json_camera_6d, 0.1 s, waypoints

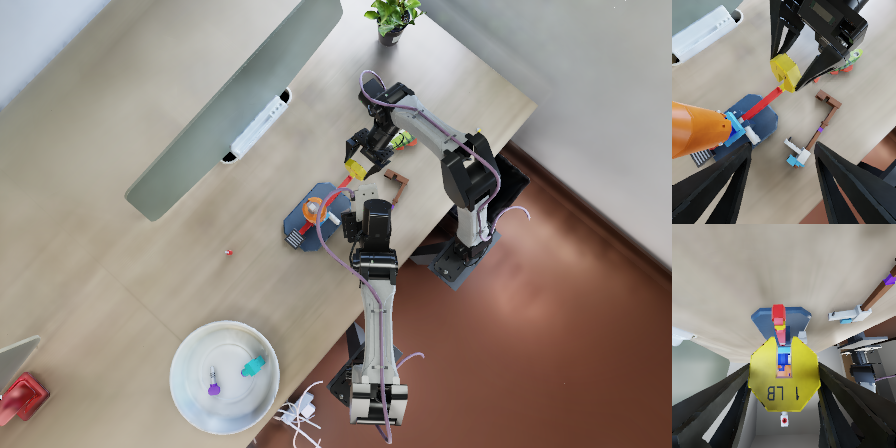R 57 -149 1076, -46 60 65, 74 66 -9, 62. L 67 -33 1002, -8 -48 87, 99 -15 1, 62. Camera 1176, 0 -10 -100
{"right": {"position": [0.057, -0.149, 1.076], "rotation": [0.485, -0.441, 0.755, 0.743, 0.663, -0.089], "gripper": 0.062}, "left": {"position": [0.067, -0.033, 1.002], "rotation": [-0.127, -0.864, -0.488, 0.989, -0.151, 0.010], "gripper": 0.062}}

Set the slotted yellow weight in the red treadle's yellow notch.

{"right": {"position": [0.055, -0.151, 1.099], "rotation": [0.478, -0.439, 0.761, 0.738, 0.670, -0.078], "gripper": 0.021}, "left": {"position": [0.067, -0.033, 1.003], "rotation": [-0.126, -0.865, -0.485, 0.989, -0.150, 0.010], "gripper": 0.062}}
